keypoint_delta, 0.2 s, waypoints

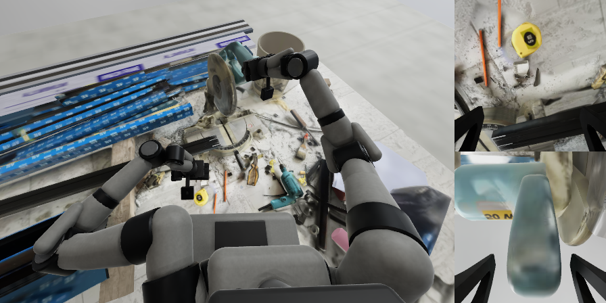R 107 441 610, -35 57 74, -90 0 -43, 69. L -115 676 253, 0 100 1, -100 0 -4, 89. Camera 946, 3 88 48, 100 -3 0

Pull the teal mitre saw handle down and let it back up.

R497498501460500482538500518 L500500500496500500504500500
